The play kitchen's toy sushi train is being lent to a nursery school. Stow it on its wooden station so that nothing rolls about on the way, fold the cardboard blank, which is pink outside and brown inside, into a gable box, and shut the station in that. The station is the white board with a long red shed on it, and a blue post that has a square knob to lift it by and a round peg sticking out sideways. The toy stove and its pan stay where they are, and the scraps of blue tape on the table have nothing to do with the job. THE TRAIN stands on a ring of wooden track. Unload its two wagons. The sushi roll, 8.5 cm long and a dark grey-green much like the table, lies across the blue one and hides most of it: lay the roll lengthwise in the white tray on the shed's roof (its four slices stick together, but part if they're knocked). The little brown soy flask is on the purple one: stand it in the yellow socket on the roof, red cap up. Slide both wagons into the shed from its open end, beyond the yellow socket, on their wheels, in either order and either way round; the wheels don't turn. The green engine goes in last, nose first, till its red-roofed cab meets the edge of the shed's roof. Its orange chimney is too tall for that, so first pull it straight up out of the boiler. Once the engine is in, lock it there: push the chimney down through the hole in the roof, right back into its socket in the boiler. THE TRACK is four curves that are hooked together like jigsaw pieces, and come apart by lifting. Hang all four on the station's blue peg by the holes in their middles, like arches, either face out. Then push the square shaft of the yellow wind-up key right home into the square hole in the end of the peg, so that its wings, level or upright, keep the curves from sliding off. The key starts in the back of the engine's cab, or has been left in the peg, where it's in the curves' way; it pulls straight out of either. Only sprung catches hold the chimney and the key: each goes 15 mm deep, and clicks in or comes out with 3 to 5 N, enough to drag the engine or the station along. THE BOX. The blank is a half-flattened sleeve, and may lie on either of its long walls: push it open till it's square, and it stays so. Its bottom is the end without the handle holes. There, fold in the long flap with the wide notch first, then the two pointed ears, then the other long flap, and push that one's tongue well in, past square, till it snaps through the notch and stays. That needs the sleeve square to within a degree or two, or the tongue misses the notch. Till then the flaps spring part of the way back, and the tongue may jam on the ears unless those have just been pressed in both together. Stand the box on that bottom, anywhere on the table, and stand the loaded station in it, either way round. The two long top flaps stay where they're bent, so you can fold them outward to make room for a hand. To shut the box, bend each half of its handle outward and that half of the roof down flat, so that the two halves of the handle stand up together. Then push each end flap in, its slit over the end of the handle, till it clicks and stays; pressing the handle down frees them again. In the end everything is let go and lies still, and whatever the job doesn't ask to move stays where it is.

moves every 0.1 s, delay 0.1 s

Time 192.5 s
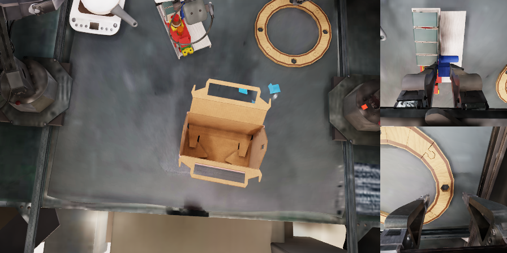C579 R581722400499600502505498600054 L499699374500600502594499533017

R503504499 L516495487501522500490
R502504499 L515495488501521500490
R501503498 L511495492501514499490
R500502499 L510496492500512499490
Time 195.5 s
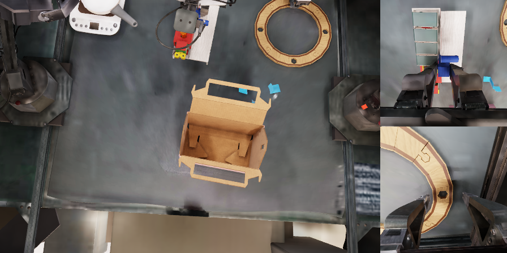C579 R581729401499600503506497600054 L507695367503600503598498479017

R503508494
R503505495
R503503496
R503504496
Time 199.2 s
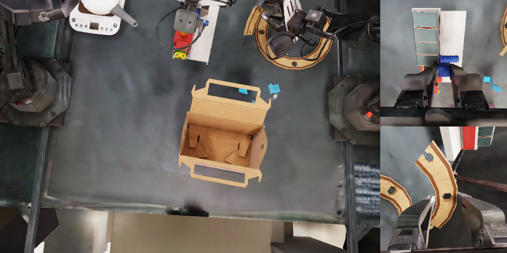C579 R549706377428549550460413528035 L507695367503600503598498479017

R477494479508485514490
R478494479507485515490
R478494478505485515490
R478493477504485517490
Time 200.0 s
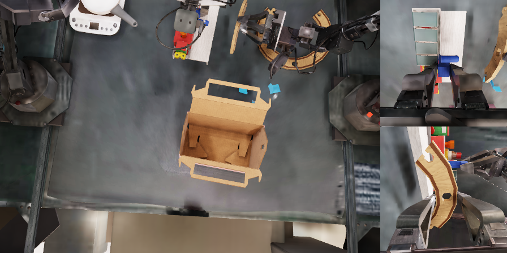C579 R534702364404510525490401502034 L507695367503600503598498479017

R474503498500496506490
R479505501
R483504503
R484502504
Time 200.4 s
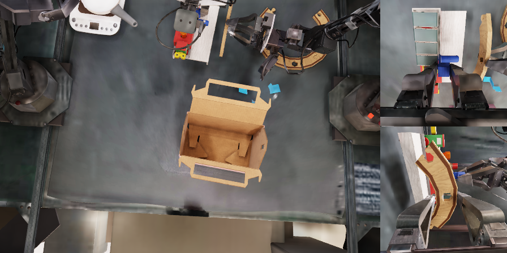C579 R526703363402503520497400500034 L507695367503600503598498479017

R485502502
R487502501
R488500502
R489499502
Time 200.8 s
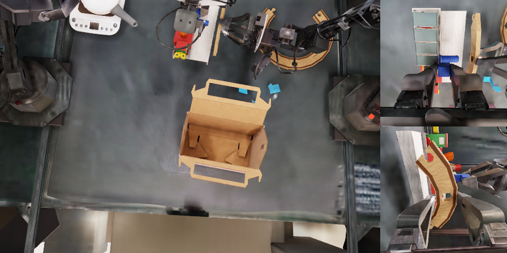C579 R522704364402503520497400500034 L507695367503600503598498479017

R489499501
R489500501
R491499500
R494498501
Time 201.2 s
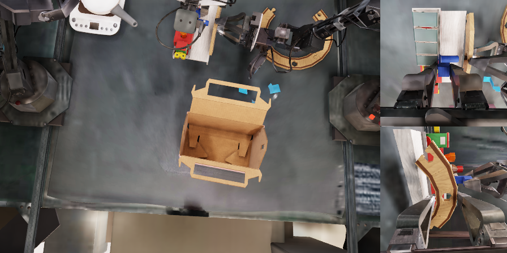C579 R519705365402503520496400500034 L507696367503600503598498479017

R496498500
R496497500
R496497500
R496497500
R498499499
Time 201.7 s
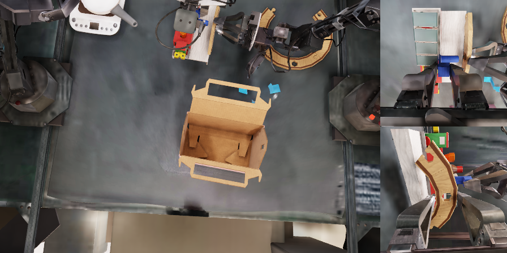C579 R519704365402503520497400500034 L507696367503600503598498479017

hold
hold
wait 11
R497500499
R494501499
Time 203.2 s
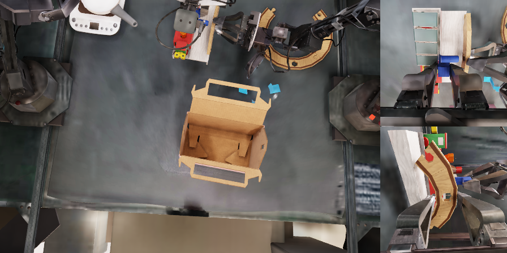C579 R518704365402502520498400501034 L507696367503600503598498479017

R495502499
R498502500
R499502501
R498501501
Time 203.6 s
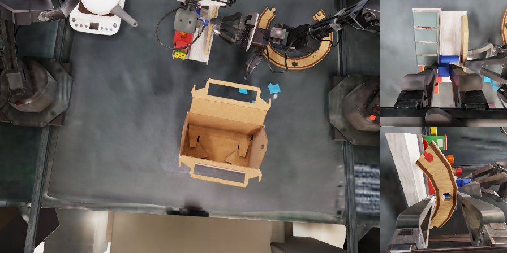C579 R517704364402502520498400501034 L507696367503600503598498479018

R496502501
R496502501
R496502501
R496502501
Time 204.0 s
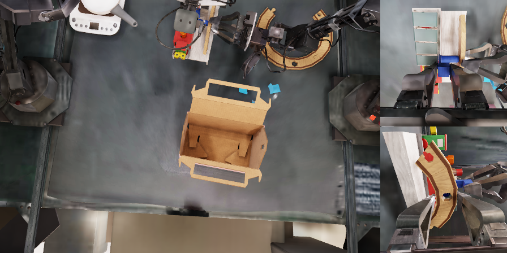C579 R515704365402502520498400501034 L507696367503600503598498479018

R494502501
R493501502
R494501502
R497502501
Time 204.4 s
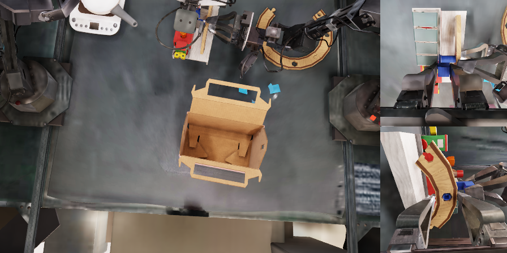C579 R513704365402502520498400501034 L507696367503600503598498479018

R499502501
R500502501
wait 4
R496501500
R492502501
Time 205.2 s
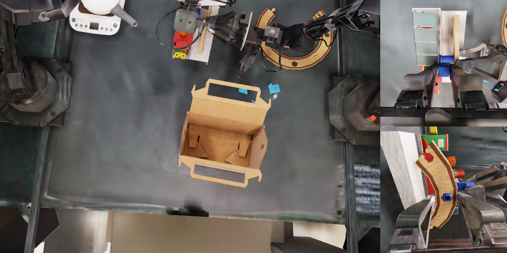C579 R513704365402502520498400501034 L507696367503600503598498479018

R494502501
R498502501
hold
hold
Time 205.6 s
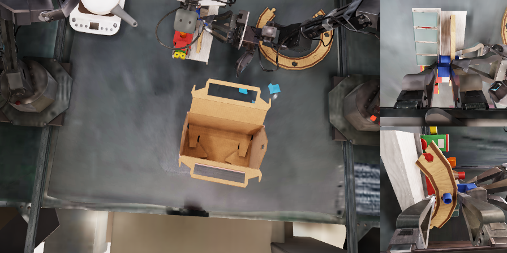C579 R511704366402502520498400500034 L507696367502600503598498479018

R500501500500500500514
R500501500500500500514
R500501499500500500511
hold
hold
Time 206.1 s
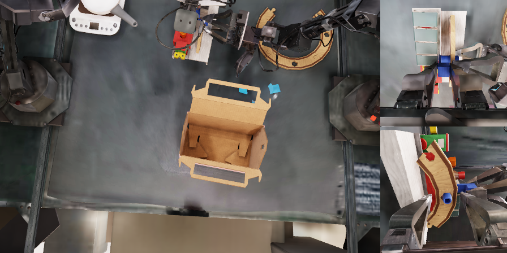C579 R511705366402502520498400501046 L507696367502600503598498479018

hold
R509498499500499501500
R517496498501499502500
R531498497501500500500
R541500499
R531496501
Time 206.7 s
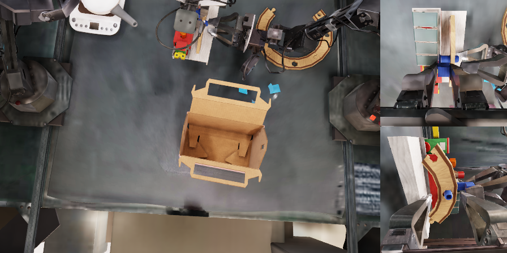C579 R516705364402502518498400501046 L507696367502600503598498479018

R526498503504504495500
R525502502506505489500
R524503506508507484500
R521504509508508481500
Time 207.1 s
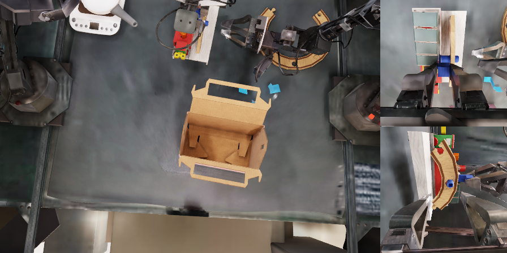C579 R525706363403510522489401496046 L507696367502600503598498479018

R519504509508508480500
R518506507508506480500
R517507504508505479505
R518508505507505479505
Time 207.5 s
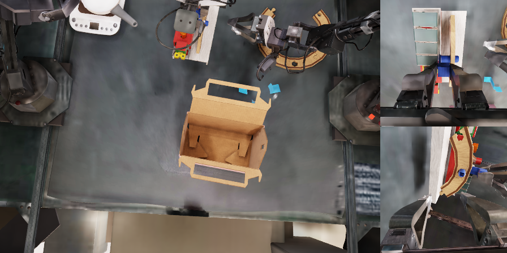C579 R531709367410531532464407489047 L507696367502600503598498479018

R518508505505504478500
R518508505504503478500
R518507506503503478500
R516504507503503479500
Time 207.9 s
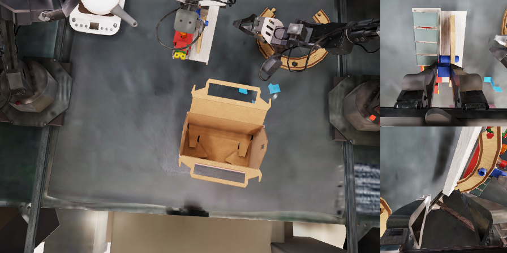C579 R537713368424553538440421488051 L507696367502600503598498479018

R515503508501503479500
R515503508499503479500
R515503508497502479505
R514503508496501479505
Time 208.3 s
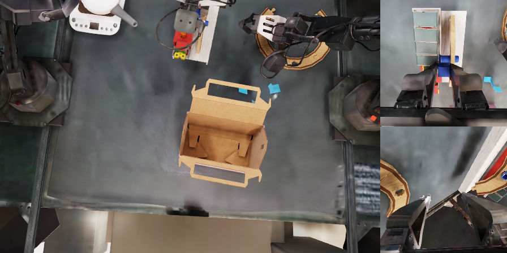C579 R544715370442572540420441491052 L507696367502600503598498479018

R514503507493501479500
R514502507491501480500
R514504507490502480500
R516505509489502481500
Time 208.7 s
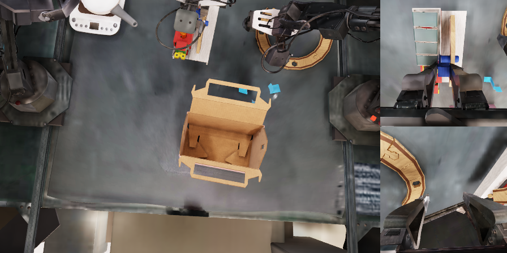C579 R548717371463587532407462496055 L507696367502600503598498479018

R516505510487502481500
R516504510486502482500
R516504509485501483500
R515503508484501485500
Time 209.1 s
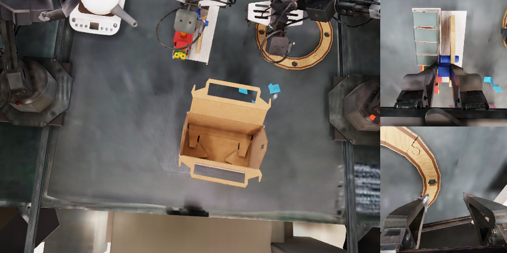C579 R553719372485597517401484502055 L507696367502600503598498479018

R510501507489501490500
R506503506494501495500
R502505506497500497500
R502505507497500498500
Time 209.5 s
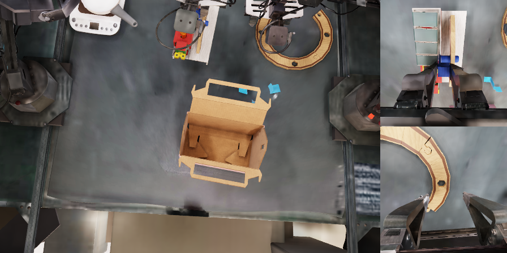C579 R556720373496600504400496505055 L507696367502600503598498479018

R503506507497500497500
R503506508497500498500
R503504507498500498500
R503501506
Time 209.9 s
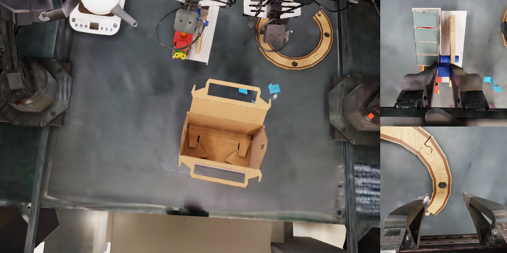C579 R556723374499600501400499505055 L507696367502600503598498479018

R502499505
R502499505
R502499505
R502499504
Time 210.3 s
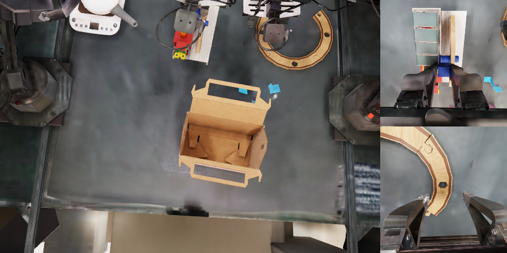C579 R556724375499600500400499505055 L507696367502600503598498479018

R502499502
hold
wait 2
R499506498501502501500
R500514494501505502500
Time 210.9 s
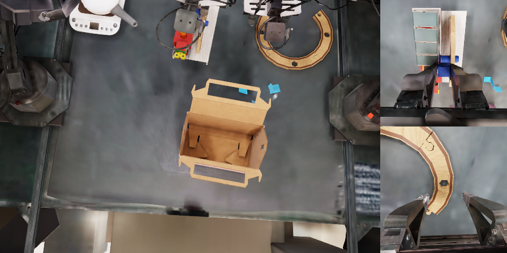C579 R557723376499600500400499505055 L507696367502600503598498479018

R502521492500504501500
R505524491
R505519492498500498500
R505514492498500497500
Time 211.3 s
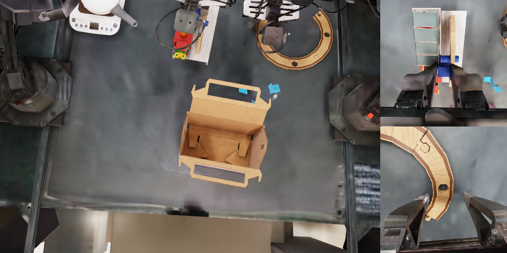C579 R557729376497600502400497509055 L507696367502600503598498479018

R504509492
R503506493
R504505493
R503505493
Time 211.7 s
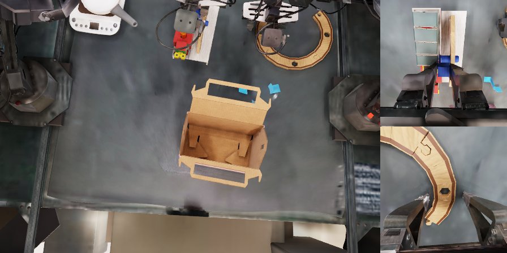C579 R557730375498600501400498509055 L507696367502600503598498479018

R503505493499500499460
R503504494499500499460
R502503495499499499460
R501502496499499499466
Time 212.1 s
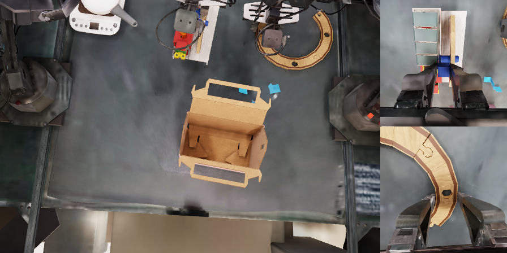C579 R558731375499600500400499509035 L507696367502600503598498479018

R500502496499500499466
R501502497500499499466
R502494496499499499490
R504485494498499498490
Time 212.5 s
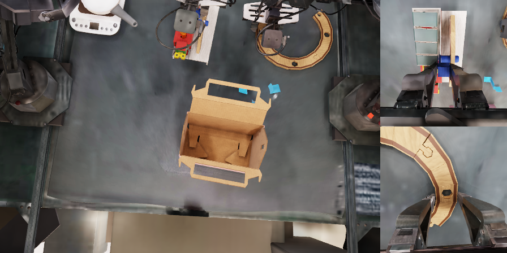C579 R558731374499600500400499509035 L507696367502600503598498479018

R501468497499500499490
R496452504502500502490
R488455508509500508490
R483464509516500513490
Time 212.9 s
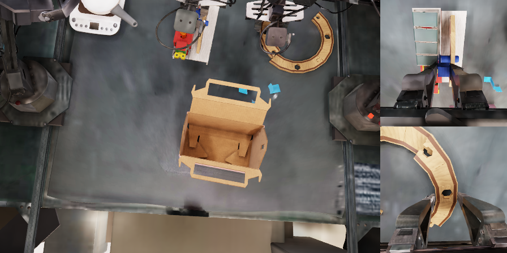C579 R559723372501600499400502508035 L507696367503600503598498479018

R482476505519499516490
R484482500518498517490
R486485500517498519490
R486485500517498520490
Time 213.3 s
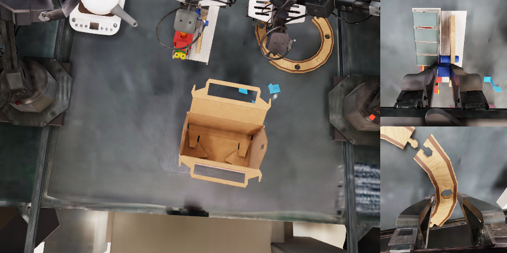C579 R554716372485597519402484506035 L507696367503600503598498479018

R486485500515498521490
R486486499514498521490
R485485499512498522490
R485485498511497523490
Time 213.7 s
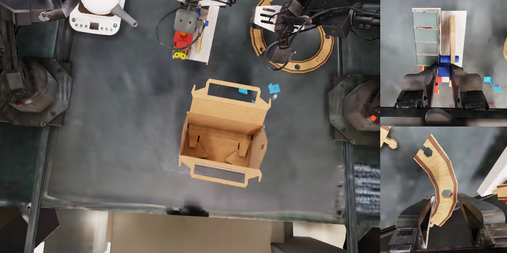C579 R550714371463586534408461499035 L507696367503600503598498479018

R484485497509497524490
R484484497507498525490
R484484497505497525490
R484484496504496525490
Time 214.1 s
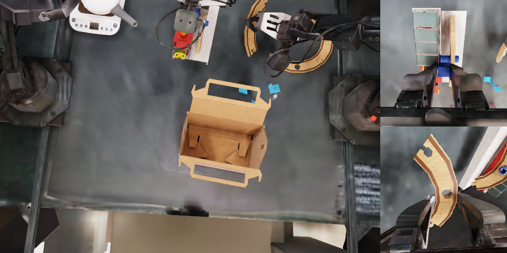C579 R545711368440569541422438491035 L507696367503600503598498479018

R486485497501496524490
R487487498499497524490
R488489499497497524490
R488489499495497524490
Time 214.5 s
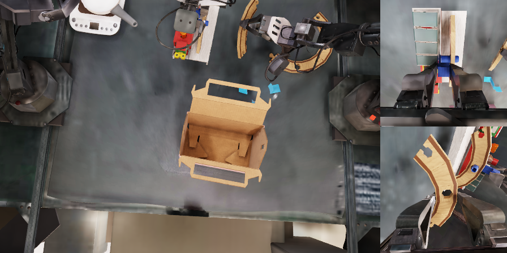C579 R539707365421548537444418486035 L507696367503600503598498479018

R489488498493496523490
R489488499492496523490
R490489499491495522490
R491489498491495522490
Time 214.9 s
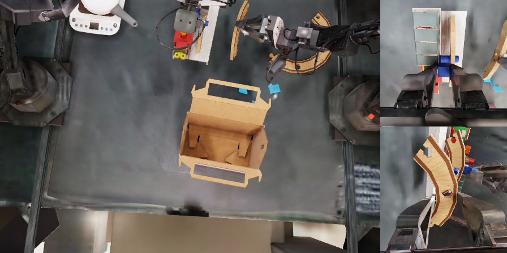C579 R534704363408527529469405490035 L507696367503600503598498479018

R490488500490495522490
R488486502490495523490
R482492507494497515490
R478497511498500508490
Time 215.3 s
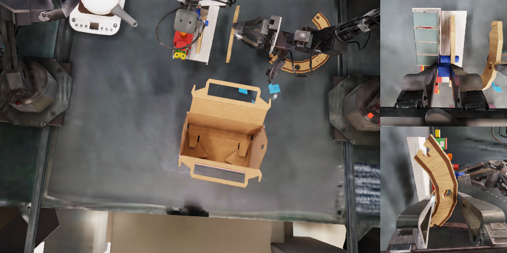C579 R530702360402507519493400500035 L507696367503600503598498479018

R481500511499501504490
R481499508
R483498508
R484497507
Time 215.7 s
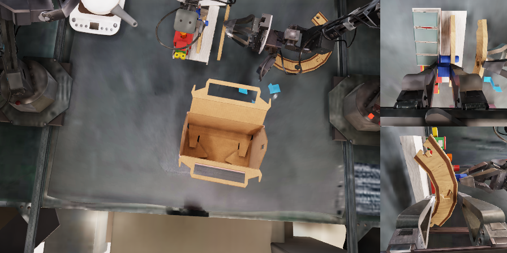C579 R525704362402504519496400502035 L507696367503600503598498479018

R486496507
R491496506
R492495507
R491495507
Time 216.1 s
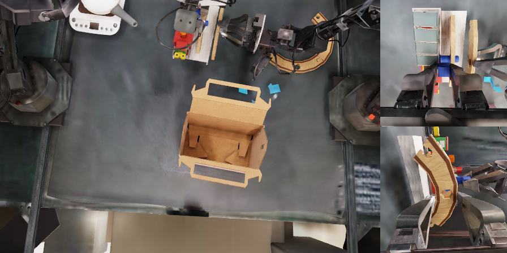C579 R521705363402504519496400502035 L507696367503600503598498479018

R490496507501500502490
R489496506
R491495506
R494494505
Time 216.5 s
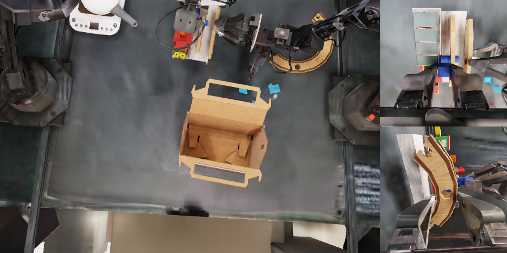C579 R519705364402505519496400501035 L507696367502600503598499479018

R495493504
R495494503
R495494503 L501500498
R496494502 L501500498
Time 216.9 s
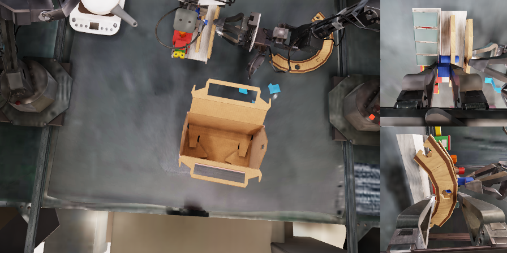C579 R519706364402504519496400501035 L507696368502600503598499479018

R497493502 L502500498
R498494502 L502501497
R498495501 L502501497
R498495501 L502501497
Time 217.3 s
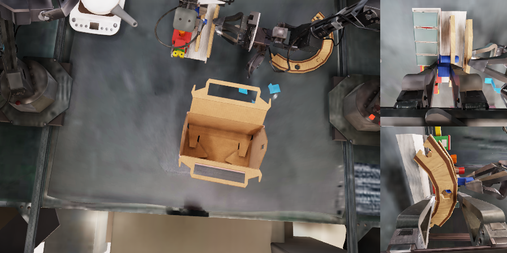C579 R518705365402504519496400502035 L506695368502600503598499480018

R498495500 L502501497
R499496501 L503501497
R498495500 L502501497
R499495501 L502501497
R499495501 L502501497
R498497500 L502501497
R499496501 L502501497
R498496501 L503502496
R498495500 L502502497
R499496501 L502501497
R499496500 L503502496
R499496500 L502502497
R498495500 L502501497
R499496500 L503502496
R499495501 L502502497
R499496500 L502502497
R501495502 L502502497
R504493503 L502502497
R505493504 L502502497
R503493504 L502501497
R503493503 L501502497
R501494504 L501502497
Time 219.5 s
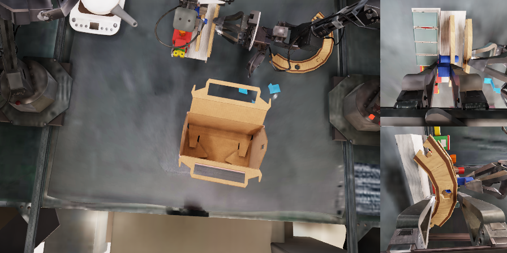C579 R518705365402504518496400502035 L507695368503600504598498480018

R499495504 L501501497
R498495504 L501501497
R497496505 L501501498
R497496504 L501501498
R498495503 L501501498
R501500502 L498501502
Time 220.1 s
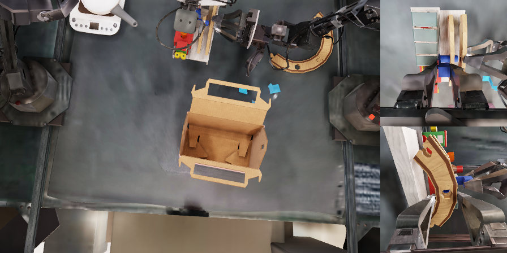C579 R517704366402502518498400501035 L508695366504600502598497478018

R503501503 L494501509501498502490
R503501502 L494501508
R503501502 L495501508
R502501501 L496501506
R503502501 L497501506
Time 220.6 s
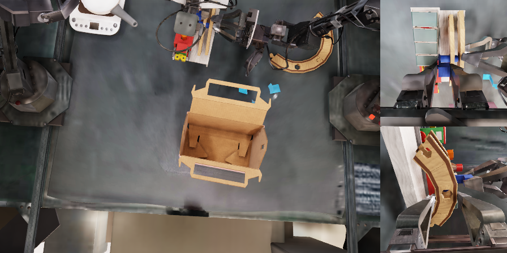C579 R517703366402502518498400501035 L508695365503600503597497477018

R502501501 L498501505
R502501501 L499501503
R502501501
R502502500
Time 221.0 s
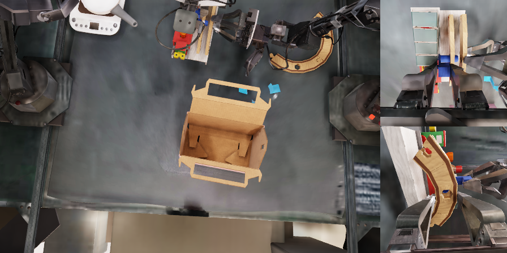C579 R517703366402502518498400501035 L507695367503600503598498478018

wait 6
R498500500
R496501499
R497502499
R497503498
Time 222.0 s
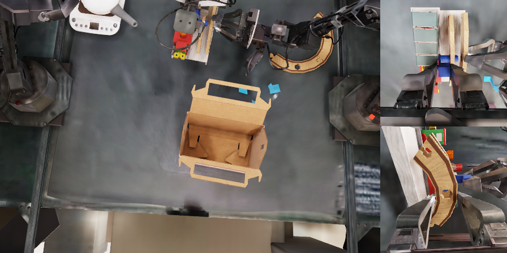C579 R517704366402502519498400501035 L507696367503600503598498479018

R496503498
R494503498
R493503498
R492503498
R490503497
